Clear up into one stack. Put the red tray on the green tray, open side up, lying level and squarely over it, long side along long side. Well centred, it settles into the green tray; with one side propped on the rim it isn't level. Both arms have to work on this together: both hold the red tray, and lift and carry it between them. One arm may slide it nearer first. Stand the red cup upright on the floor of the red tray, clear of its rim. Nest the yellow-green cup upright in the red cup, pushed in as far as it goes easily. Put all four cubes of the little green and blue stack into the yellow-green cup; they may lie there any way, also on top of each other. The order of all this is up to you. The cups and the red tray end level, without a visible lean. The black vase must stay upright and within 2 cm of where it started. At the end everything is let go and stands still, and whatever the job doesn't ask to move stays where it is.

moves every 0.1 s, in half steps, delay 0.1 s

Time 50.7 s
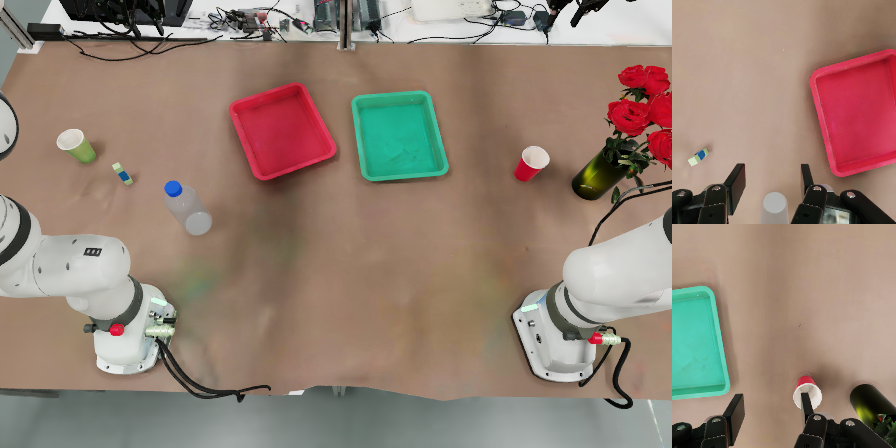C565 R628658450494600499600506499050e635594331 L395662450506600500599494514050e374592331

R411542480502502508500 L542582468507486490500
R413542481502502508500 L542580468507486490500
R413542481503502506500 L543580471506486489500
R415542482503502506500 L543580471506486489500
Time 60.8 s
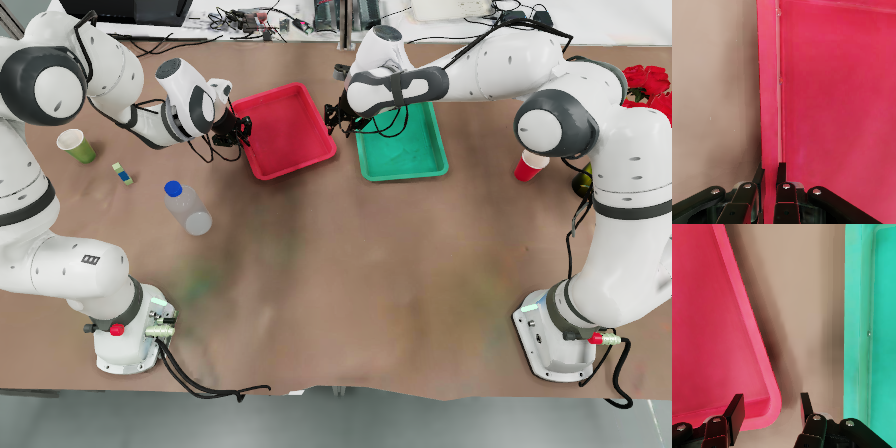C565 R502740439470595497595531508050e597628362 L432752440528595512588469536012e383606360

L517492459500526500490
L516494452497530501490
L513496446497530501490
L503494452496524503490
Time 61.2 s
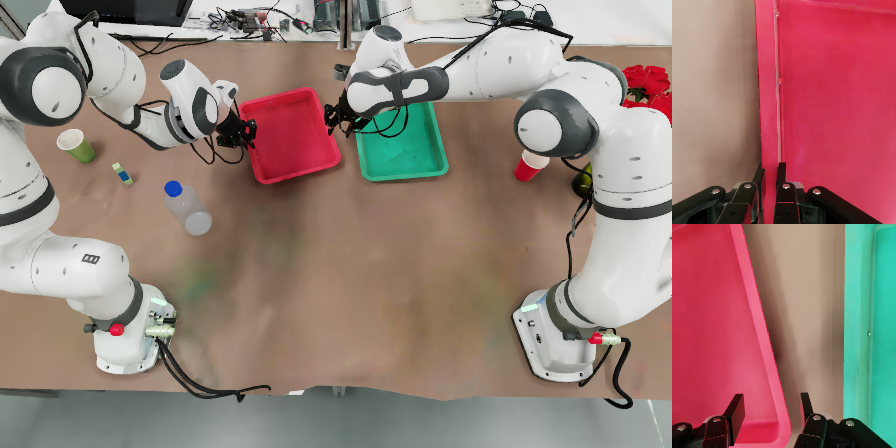C565 R502740439470595497595531508050e597628362 L436752437530595510591468525012e383605360

L500494453495522502490
L497492455495520502490
L498492453495518502490
L498492453495518502490
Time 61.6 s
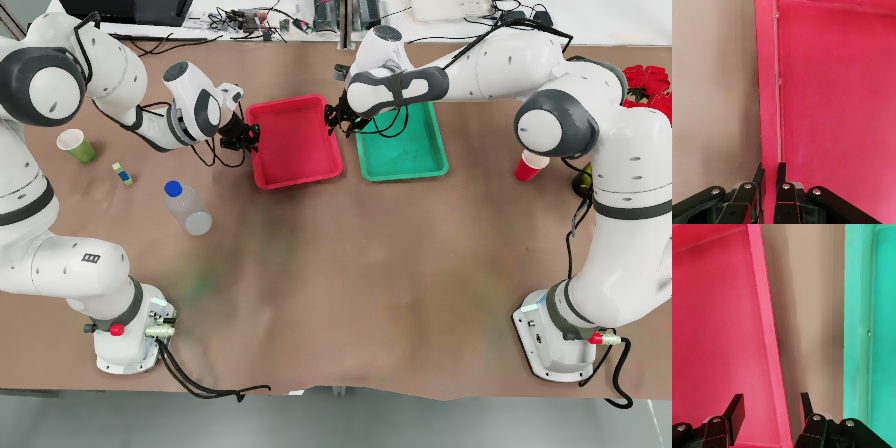C565 R502740439470595497595531508050e597628362 L439752434531595508593468517012e383605360

L495496454494516503490
L495500454494516503490
L491502457494514503490
L490502459494512503490
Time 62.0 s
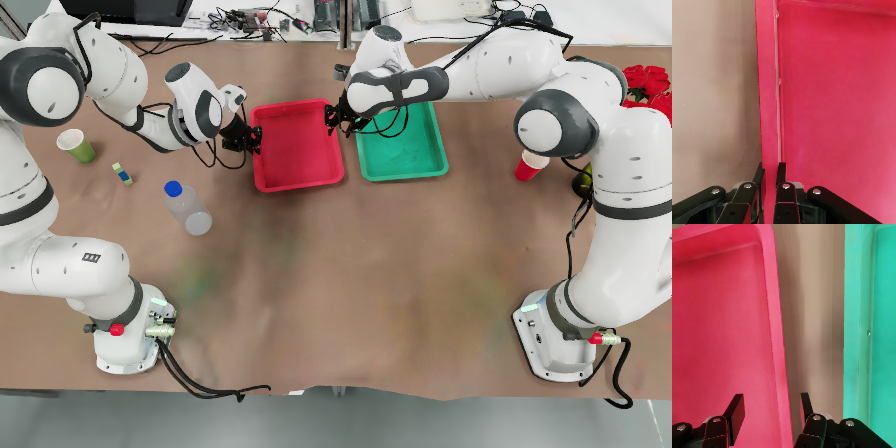C565 R502740439470595497595531508050e597628362 L440752433532595507594468512012e383605360

L487502461494510503490
L484502462494508503490
L483502464494508503490
L483502464494508503490
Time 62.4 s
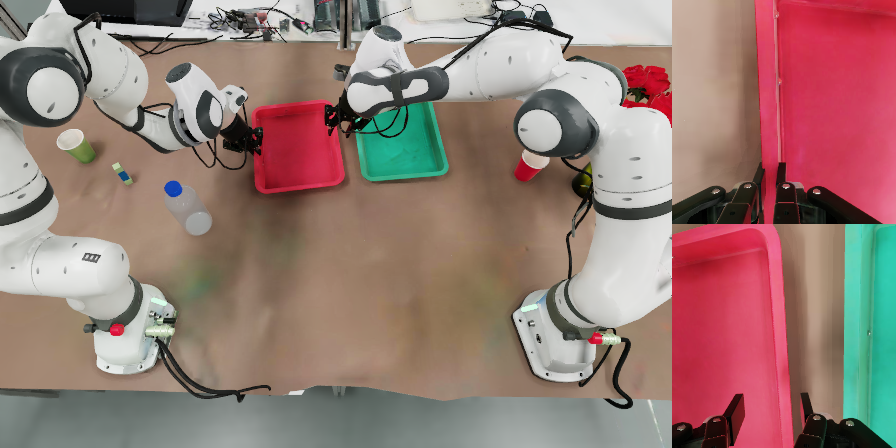C565 R502740439470595497595531508050e597628362 L441752432532595506594467510012e383605360

L483502464494508503490
L483502464494506503490
L483502464493506505490
L482502466493506505490
R500512516 L492502482496504503490
R500522534500496500500 L500500500497502501490
R495536543500494500495
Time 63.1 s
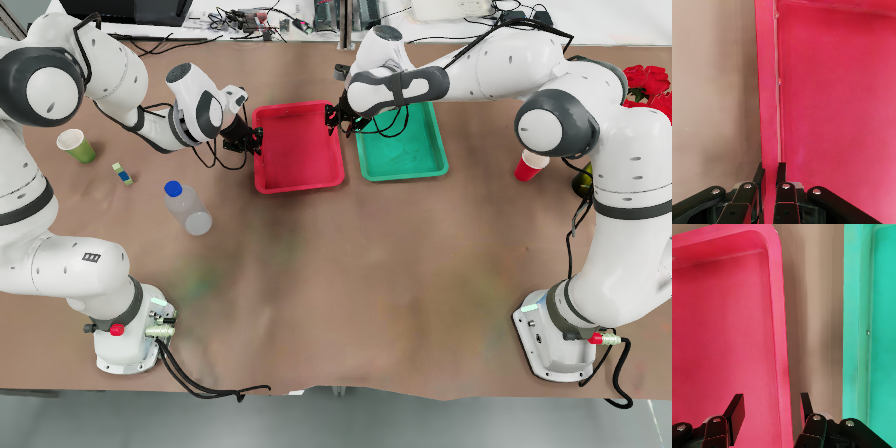C565 R502740439470595497595530509050e598628363 L441752432532595506594467510012e383605360

R488546548501494503495
R482546542
R476548533
R473546524
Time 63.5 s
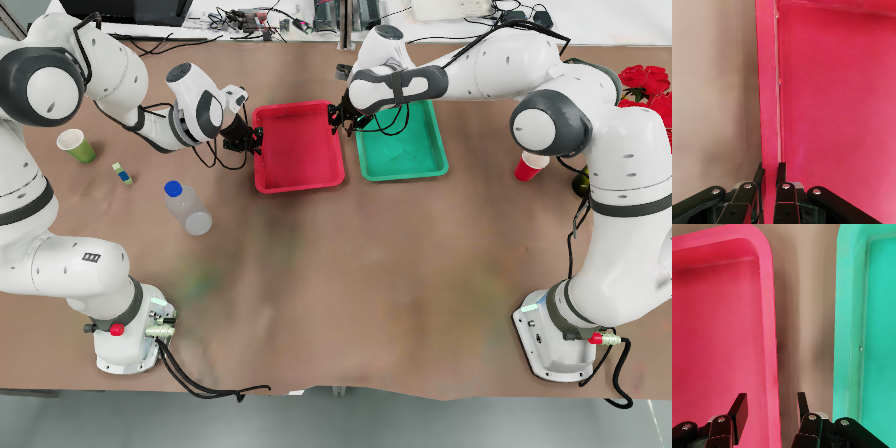C565 R504744442470595496595530510045e597632365 L441752432532594506594467510012e383605360

R472540519
R473534517 L497500496
R471532516 L496500495
R472530519 L496502495
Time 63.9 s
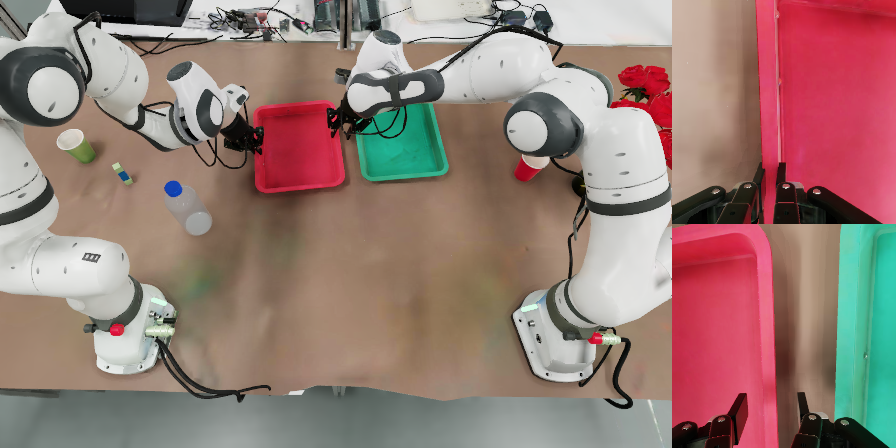C565 R503748443470595495595530510045e597635366 L442752433532594506594467508012e383605360

R470532518 L497502494
R470534518 L497502494
R473530517 L497502494
R474526518 L497502494
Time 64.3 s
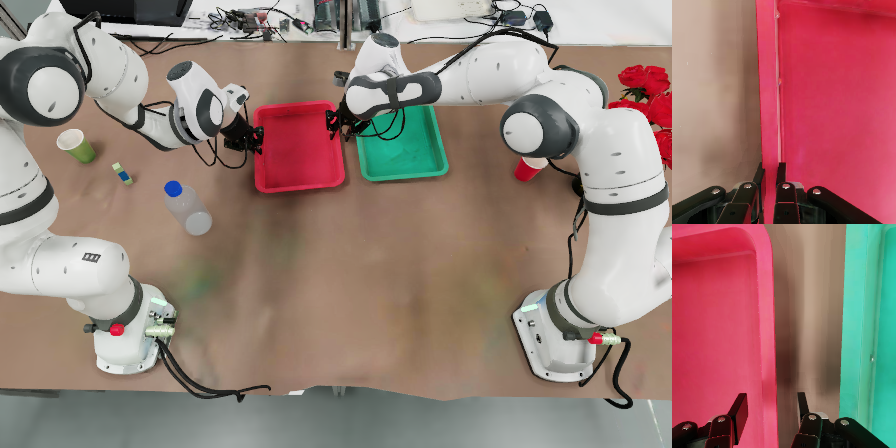C565 R502750442470595494595530511045e596637367 L442752433532594506594467508012e383605360

R476520519 L497502494
R478516520 L497502494
R478514520 L497502494
R478516520 L496500495
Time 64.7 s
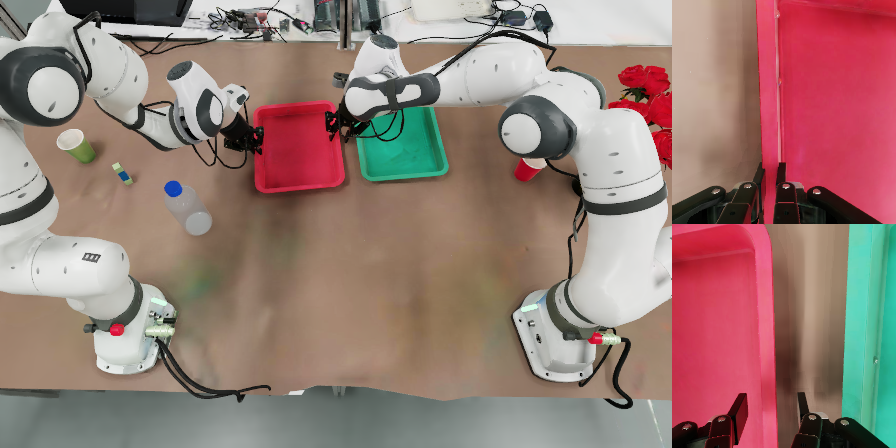C565 R502751442470595494595530511045e596638367 L442752433532595505594467509012e383605360

R479516518 L496500495
R479516518 L497500496
R479516518 L497500496
R479516518
R479516518
R479516518
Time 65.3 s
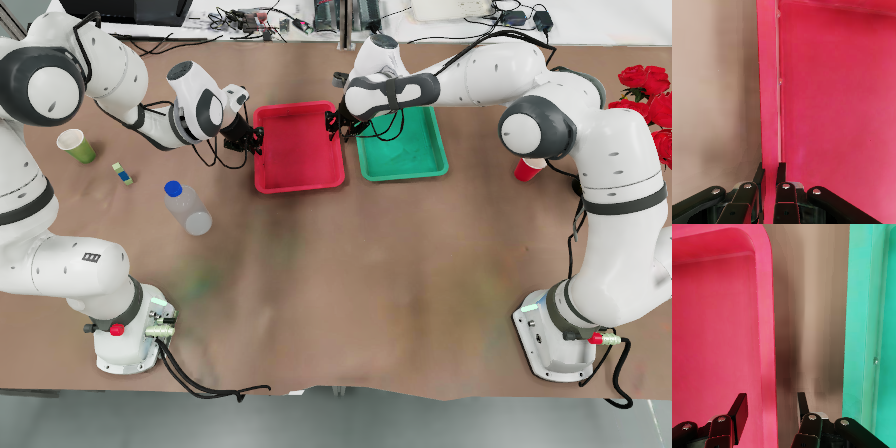C565 R502751443470595494595531511045e595638367 L441752432532595505594468509012e383605360

R480516516
R485514515
R493508512
R498502508
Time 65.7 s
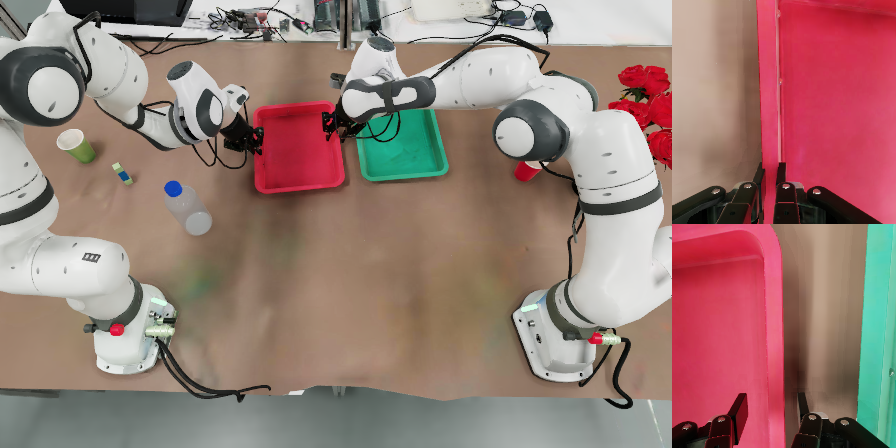C565 R499753444469595495594531511045e594641368 L441752432532595505594468509012e383605360

R503496504
R504494502
R504494500
R505494498
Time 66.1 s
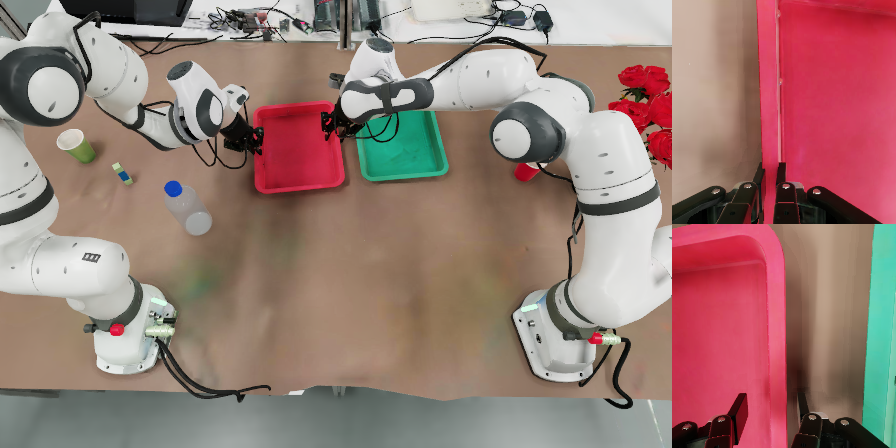C565 R498754445469595496594532511045e593642368 L441752432532595505594468509012e383605360

R505496498
R505496498
R505496498
R507496499
R508496498
R506496497
R506496497
R506496497
R506496497
R506496497
R505496496499500497460
R505496496499500497460
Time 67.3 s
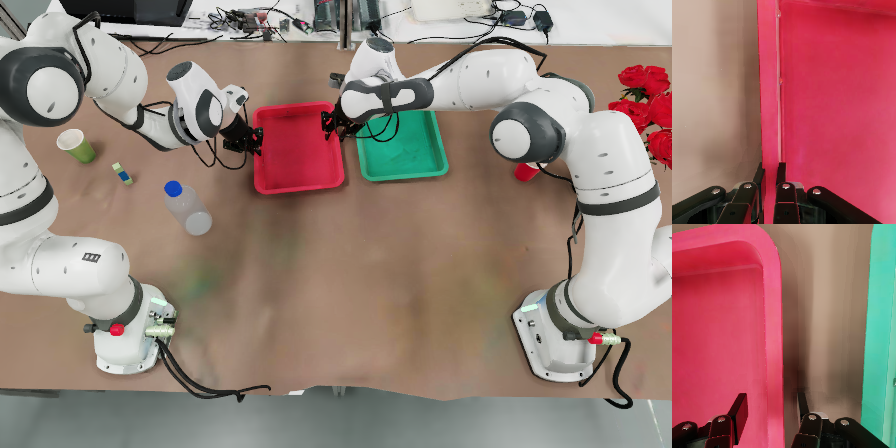C565 R498754445469595496594531511045e593642368 L441752432532595505594468509012e382605360

R505494496499500497460
R505494496498500499468
R505494496498500499477
R505494496498500499486
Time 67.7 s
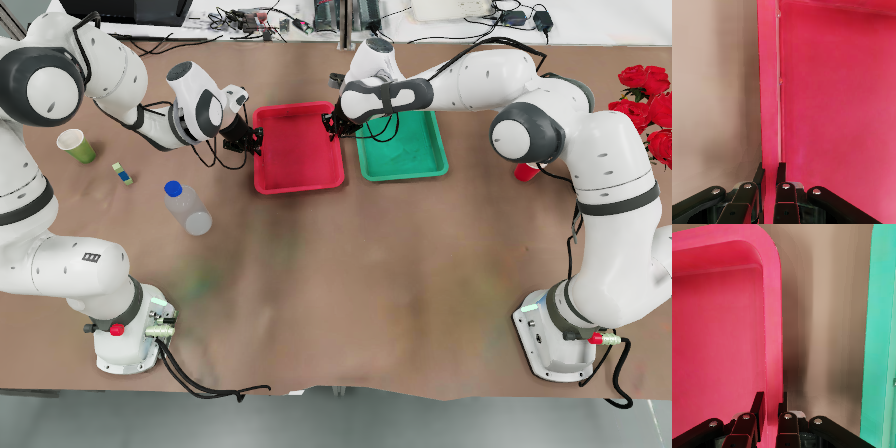C565 R499754445469595497594531512014e593642368 L441752432532595505594468510012e382605360

R503494495498500499487
R503494495498500499488
R503494495498500499488
R503494495
R503494495
R503494495
R503494495
R503472495 L501478503
R503448495 L501454503
R514412496 L510418503
R522382496 L519386503
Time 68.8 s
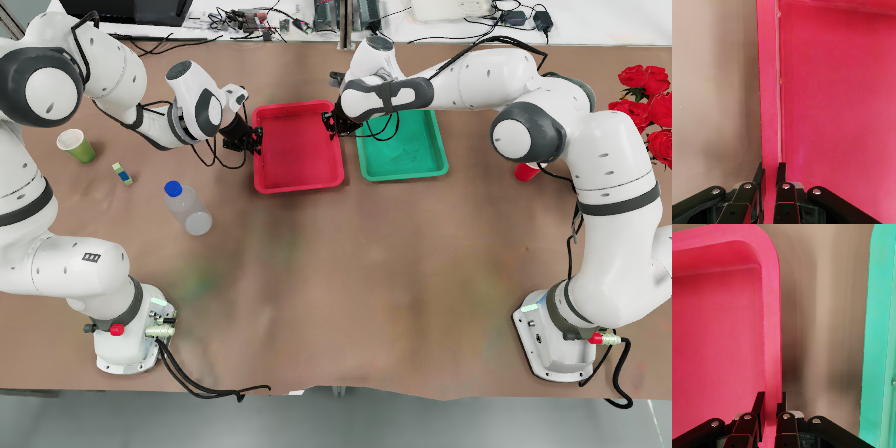C565 R499751446469595497594531512013e594640367 L441750432532595505594468509012e382604358

R549388497 L546388504
R573406496 L570402505
R580436490496502500491 L580426506500498500495
R592468488495500502492 L592452515
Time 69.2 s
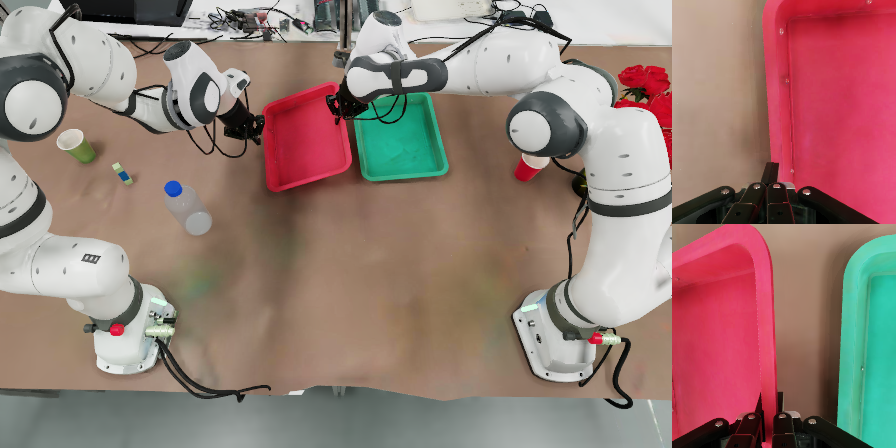C565 R504736448470595498595530512008e598632365 L446737432531595505595469507000e383599350

R596486485495500502492 L597470522
R500500500500500500492 L500500500500500500500
R500500500 L500500500
R481502497 L486502501
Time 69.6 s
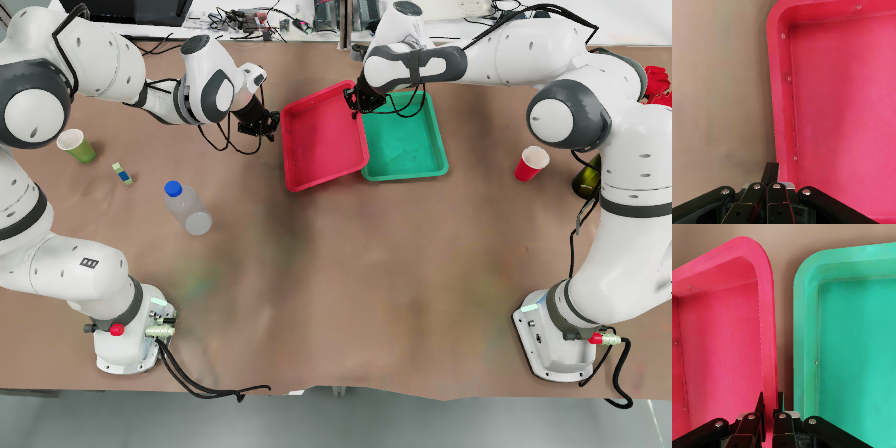C565 R514733450472596498595528511008e603626364 L454734430530595506595470505000e385599348

R488504501 L500492509
R494504506 L507486513
R496504507 L509486514
R494502506 L509486514
R494502506 L509486514
R493502505 L509486514
R475510505 L492492511502498496540
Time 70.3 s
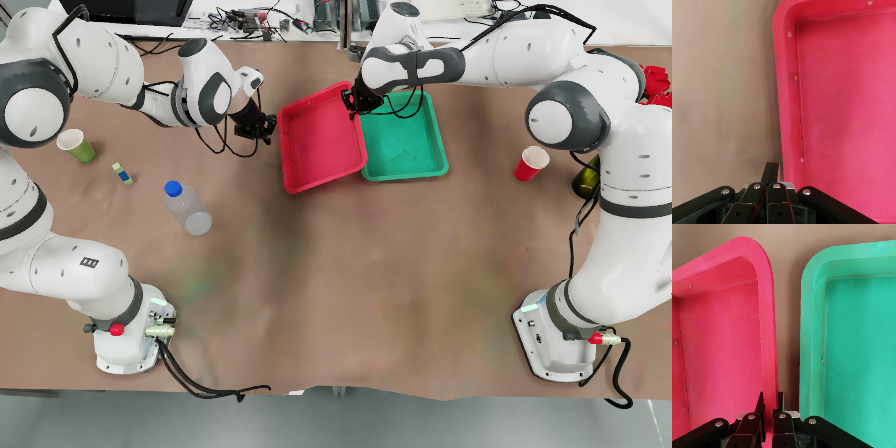C565 R513733449472596498595528512008e602626363 L452735429529596505595471506000e385599348

R457518504499502502492 L476498507502496496540
R436526505 L459504505500496496540
R424534507 L449510498498494495538
R423544509499502502492 L444512495498494495529
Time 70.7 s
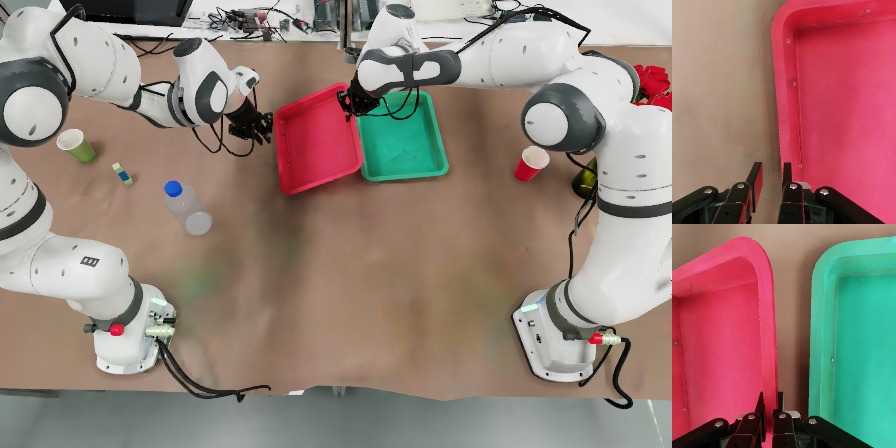C565 R509734448471596498595529512008e600628364 L449736430529595505595470507026e384599348

R428554512 L446512491500494496520
R443562513497502501492 L452510493500494496510
R457566513 L457508491500494496500
R471568512 L474502493
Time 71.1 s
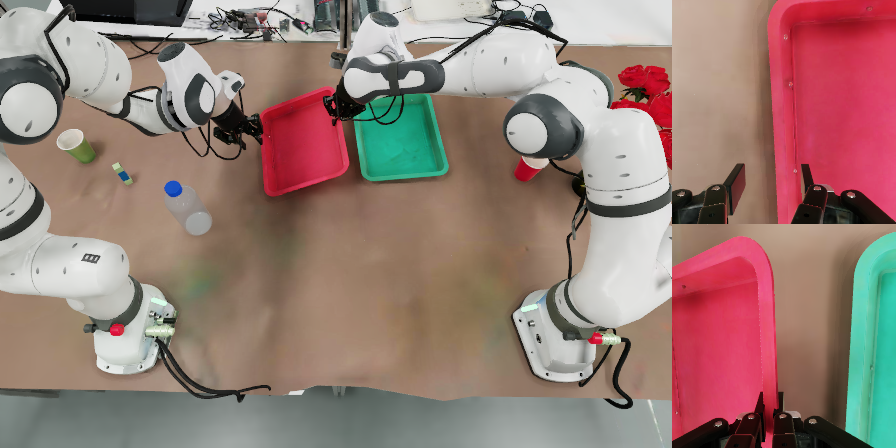C565 R499738447469595498594531513009e595634365 L440739429530595504595470510050e382598348

R480570512 L488496496
R485556510 L500492500
R490554510 L506492501
R493550510 L506492501
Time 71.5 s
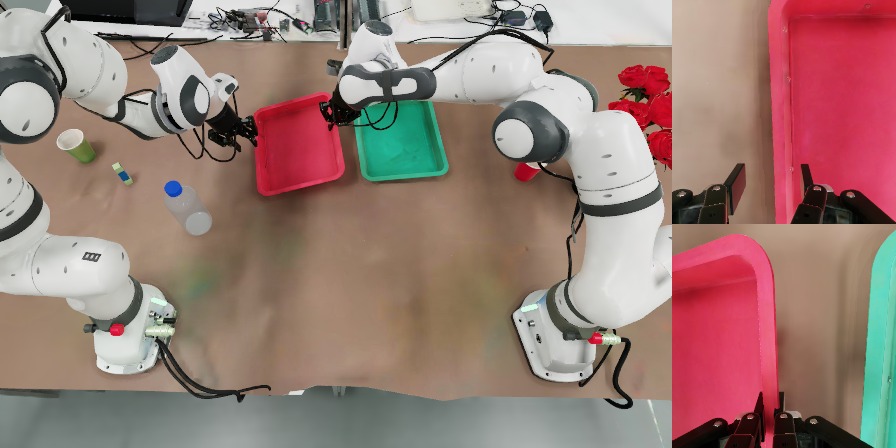C565 R497745448469595496594531512010e593640367 L437740429530595503595469511050e381598348

R494550508498504499491 L505492503
R494546508 L504492502
R494544508 L504494502
R494544508 L504494502
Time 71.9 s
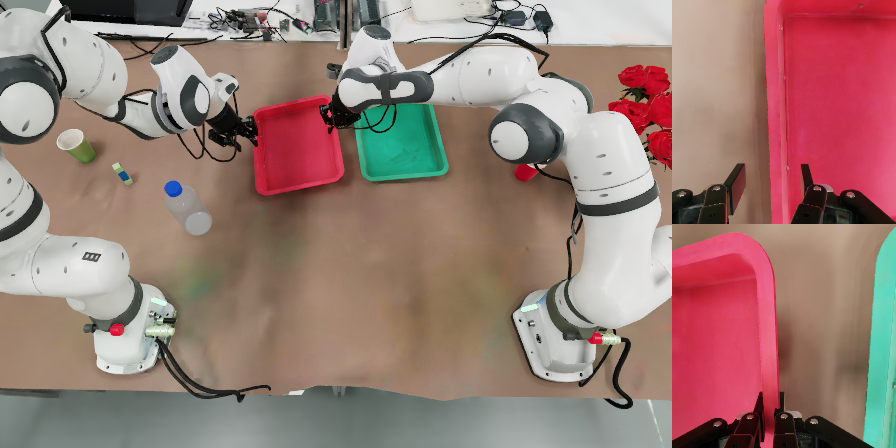C565 R497748448469595496594531512010e593642368 L437739429531595503595469511050e381598348

R494544508 L504494502
R494546508 L504494502
R494544506 L504494502
R494544506 L504494502
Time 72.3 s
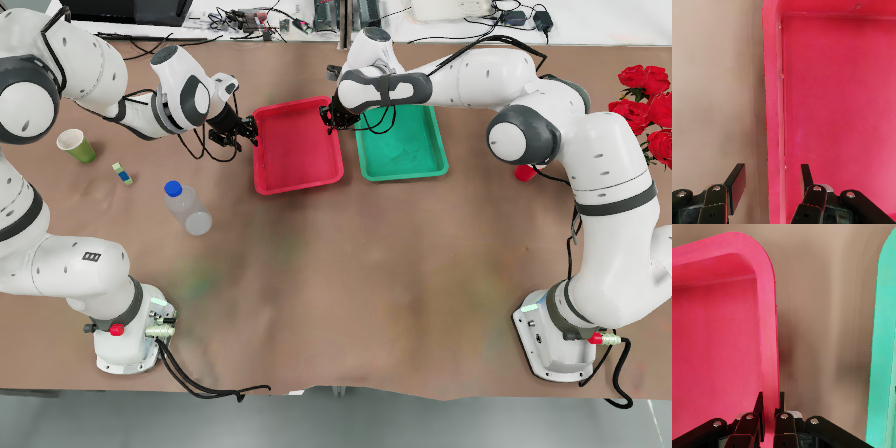C565 R497749448469595495594531511011e592644368 L437739429531595504594469511050e381598348

R497542505 L502496501
R497540505
R497538505
R497538505
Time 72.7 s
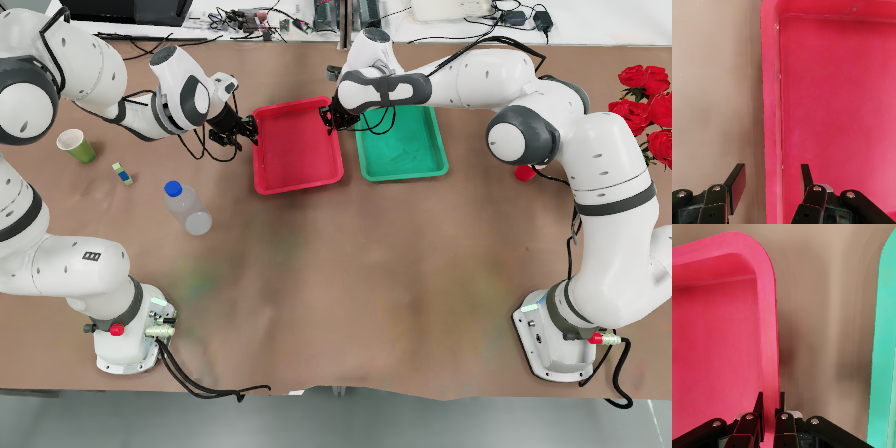C565 R497750448469595496594531511011e592644368 L437739429532595505594468511050e381598347

R497538505
R497538505
R497538505
R497538505500502500514 L505510498
R497538505 L510522498
R498536504500502500505 L514536496499500502500
R497526505 L519546499
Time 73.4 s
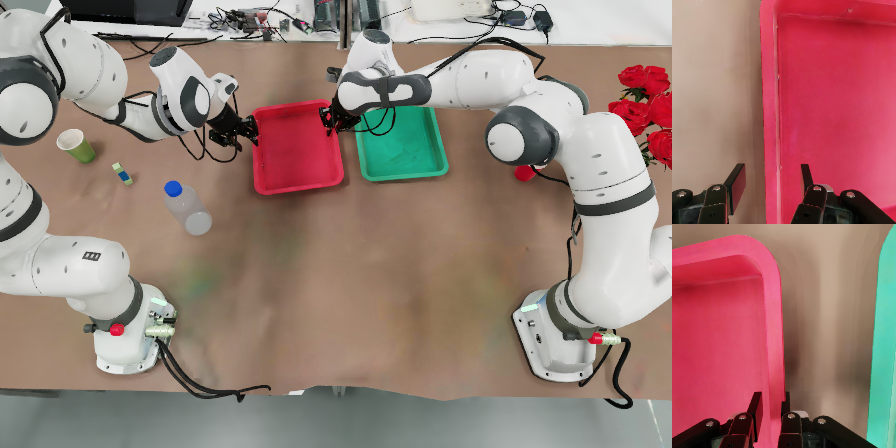C565 R497752448469595495594531511021e592645368 L438739429532595505594468511050e381598348

R498514508 L522552501499498502494
R498508508504500502505 L523554503497498501494
R498508508504500502505 L520544504497498501495
R501506507504500502514 L519540508
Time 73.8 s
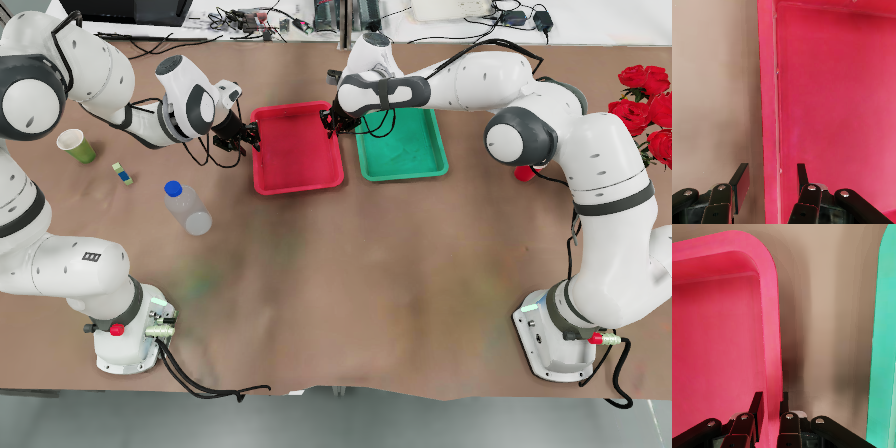C565 R497753447470595494595531511019e592645369 L439744427531595505594468511043e382600351

R501506507504500502511 L518534512
R502506505504500502508 L520532513
R503506504 L520528513
R504506505502500501513 L520528513
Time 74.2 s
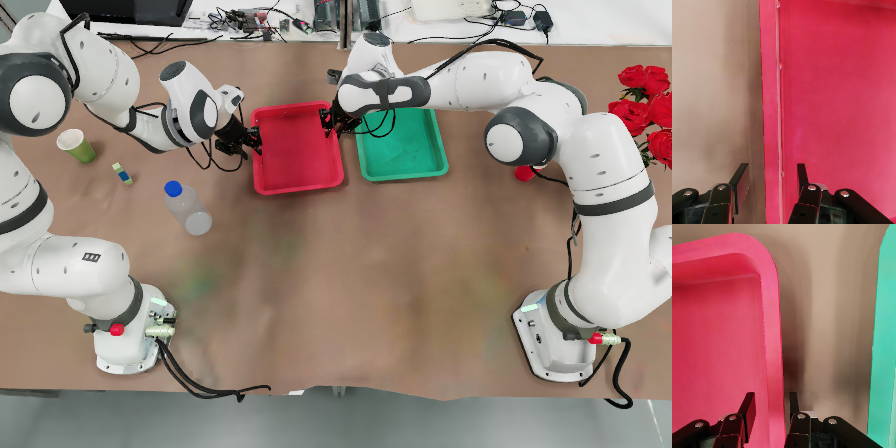C565 R497753448469595495594531511031e592645369 L439748427531595505594469511043e382601353

R505506503502500501513 L520530513
R505506503502500501510 L521532516
R505506503 L519528515
R505506503 L518524514
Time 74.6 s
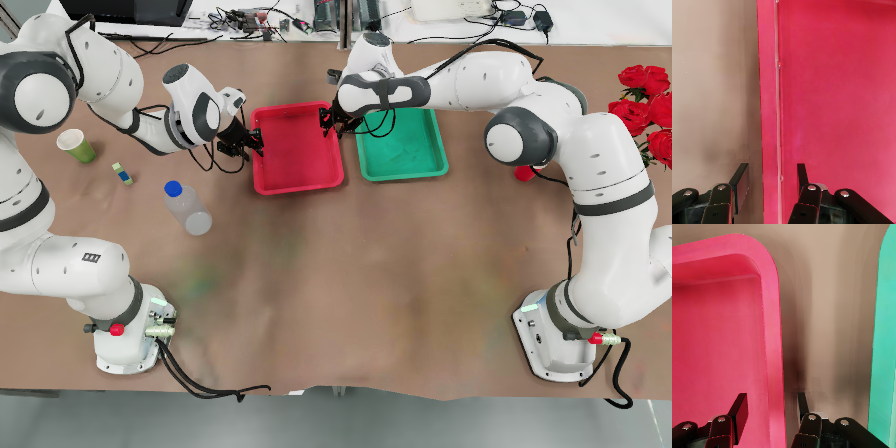C565 R497753448469595495594531511044e592645369 L440750427531595505594469511043e383602355

R505506503 L516518513
R506506501 L513516514
R504504500 L513514514
R504502500 L514514512
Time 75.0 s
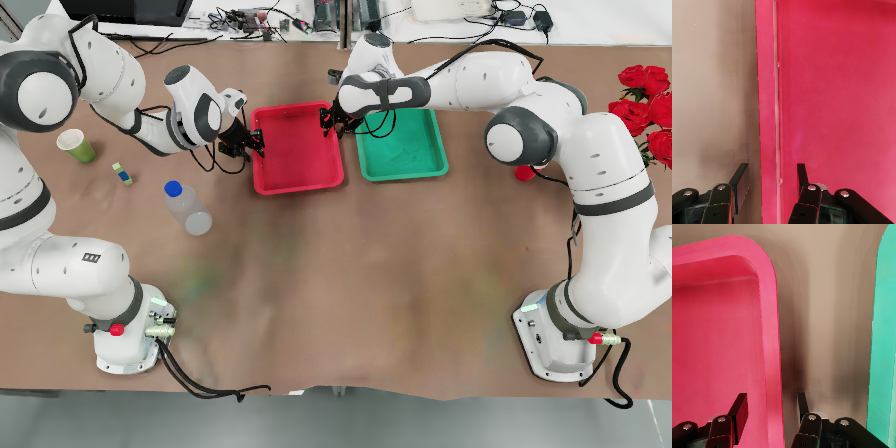C565 R497753448469595496594531511044e592645369 L441750427531595505594468512043e383603356

L512514511
L512514511
L510514510
L508512511
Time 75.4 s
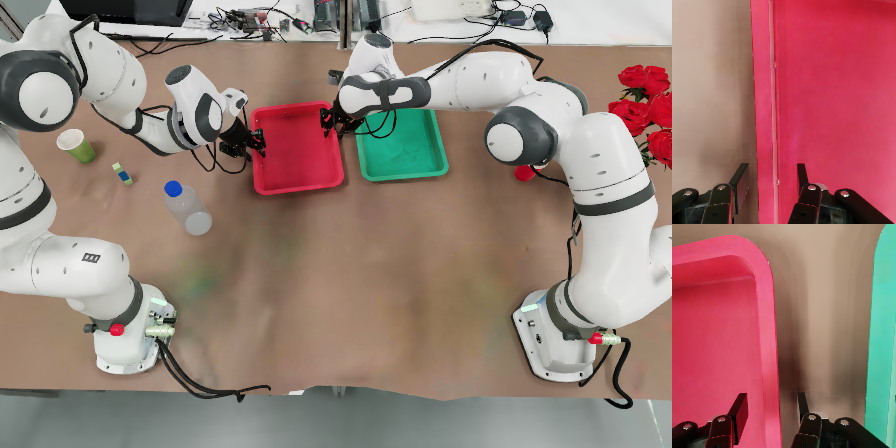C565 R498754448469595496594531511044e592645369 L441751427531595505594468511043e383603357

L506512510
L504510509
L503508506
R499498497 L502506505
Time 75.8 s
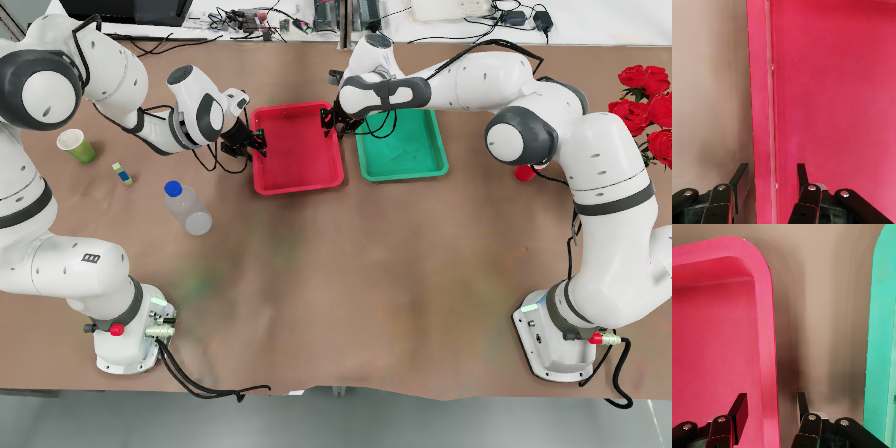C565 R498754448469595496594531511044e592645369 L442751428531595505594468511043e383604358

R499498497 L502506505
L502504505
L503504504
L501504503
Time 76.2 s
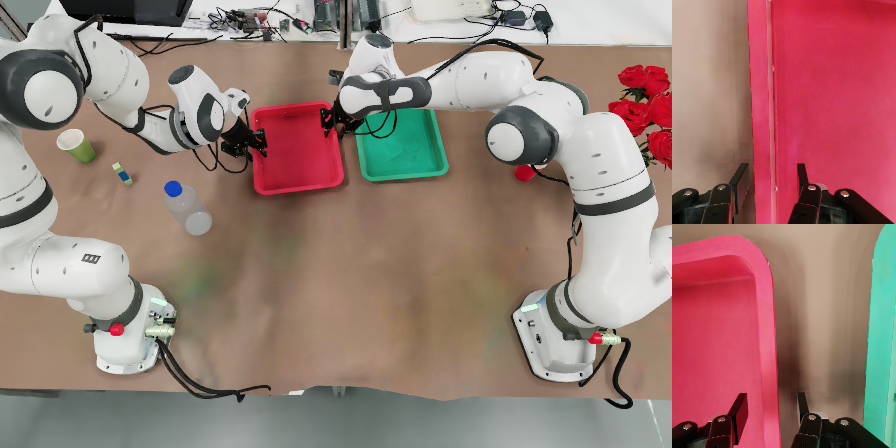C565 R498754448469595496594531511044e593645369 L442752428531595505594469512043e383604358

hold
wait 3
R496498498500500500492 L496504500500500500493
R495496497500500500492 L492506498500500500493
R496496498500500500495 L490506497500500500494
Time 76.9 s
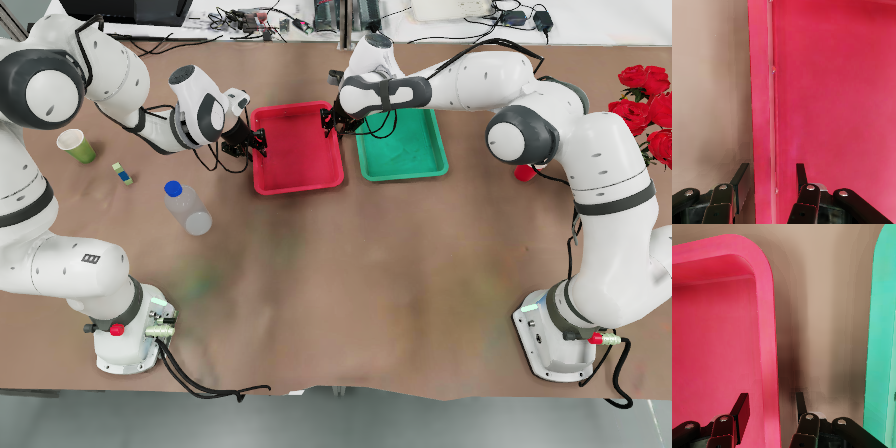C565 R498754448469595496594531511039e593645369 L442752429531595505594469512039e384605359

R496498498501500498495 L490504497500500500495
R498500499501500498495 L493502496500500500495
R498500499501500498495 L493500496500502500495
L495500497
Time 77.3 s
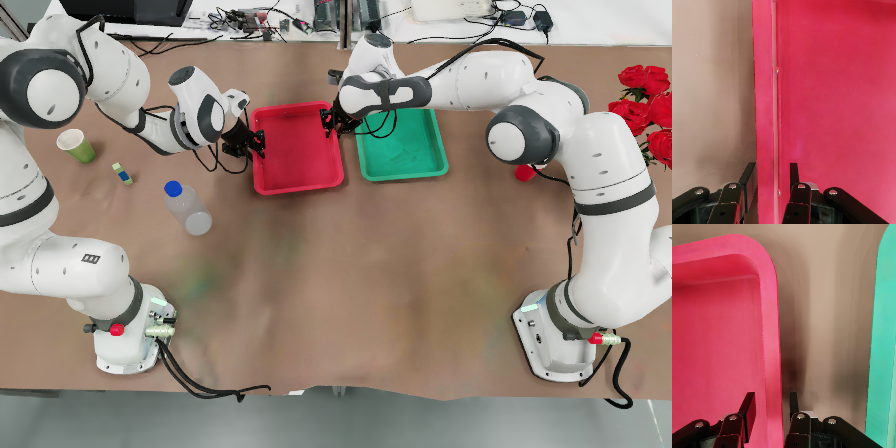C565 R497753448469595496594531512031e593645369 L442753429531595505594469512031e384605359

L495500497
L495500497
L495500497
L495500497
L495500497
L495500497
L495500497
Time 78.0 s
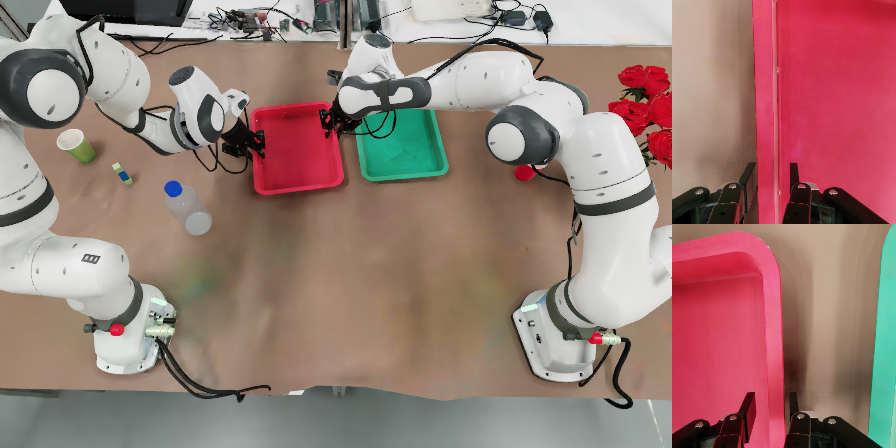C565 R497753447469595496594531512031e592645369 L442753429531595505594469512031e383605359

R503502504 L496500495
R503502504 L498500495
R503500504 L500500496
L501498494
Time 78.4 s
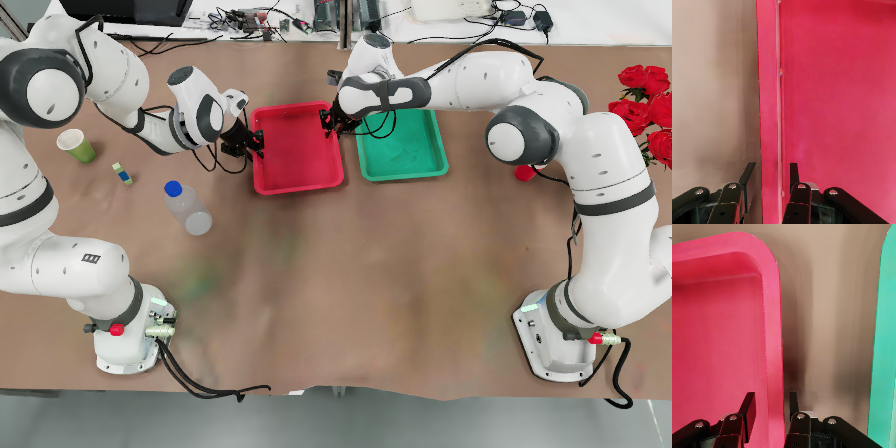C565 R497753448469595496594531512031e592645369 L441753429531595505594469512031e383605359

L501498494
L501498494
L502498496
L502498496
L502498496
L502498496
L502498496
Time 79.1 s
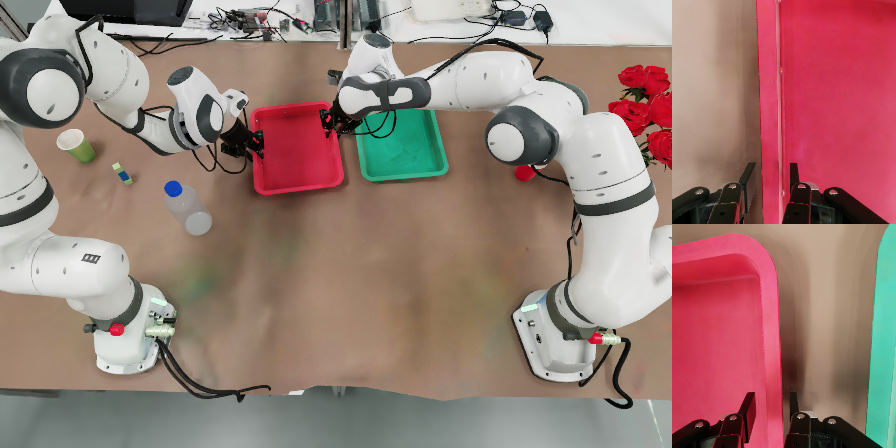C565 R497753448469595496594531512031e592645368 L441753429531595505594469512031e383605359

L502498496
hold
hold
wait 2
R500500500499500502469 L498498499500498500469
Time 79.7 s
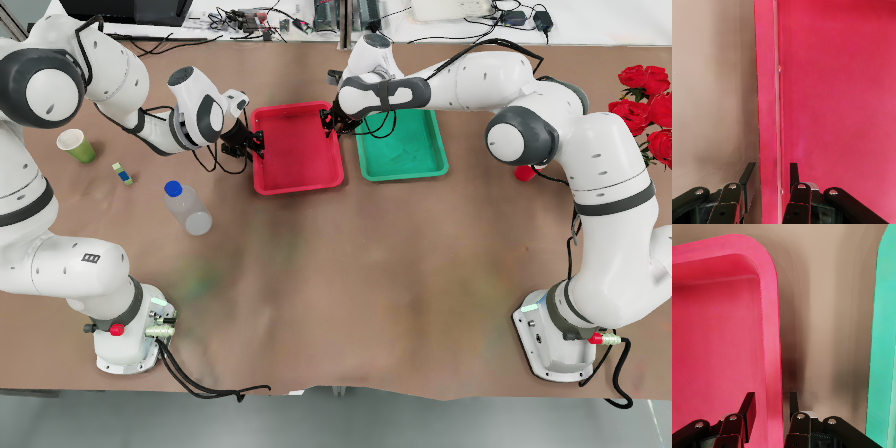C565 R497753448469595496594531512031e592645368 L441753428531595504594469511031e383605359

R500500500499500502469 L498498499500498500469
R500500500499500502473 L500498500500498500471
R500500500499500502481 L500498500500498500481
R498500499499500502488 L500498500500500500487
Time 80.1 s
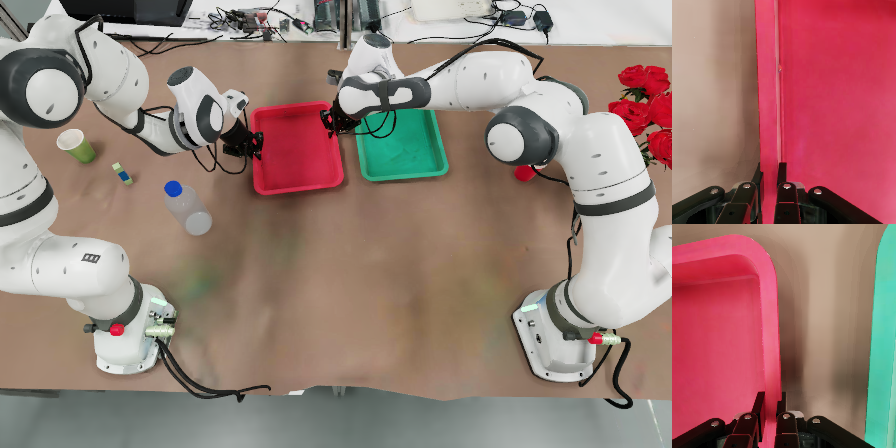C565 R497753448469595496594531512013e592645368 L441753428531595504594469512013e383605359

R498500499499500502488 L501498498500500500487
R498500499499500502488 L501498498500500500487
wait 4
R498480499 L501476498
R498458499 L501454498
R503432499 L503430499
R506412497 L506410497
R522408493 L523404494
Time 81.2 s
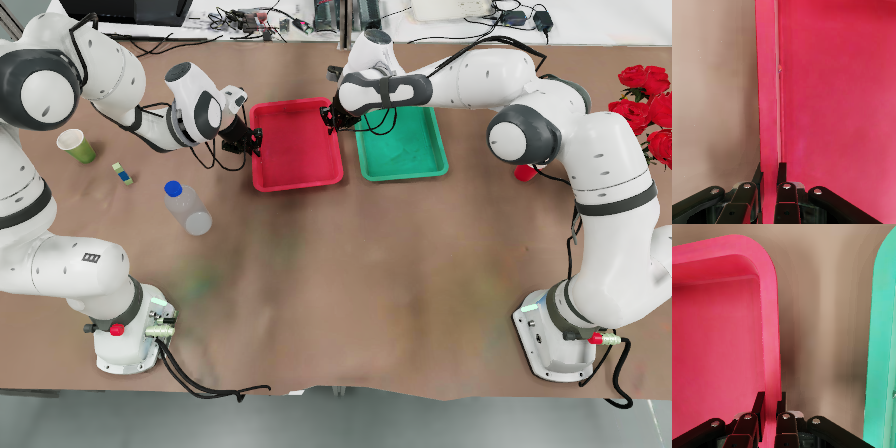C565 R497749449469595497594531512013e593643368 L441749430531595505594468511013e383603356

R537410490 L537408490
R562430490 L563426493
R583448492 L584444495
R579468492 L579466497
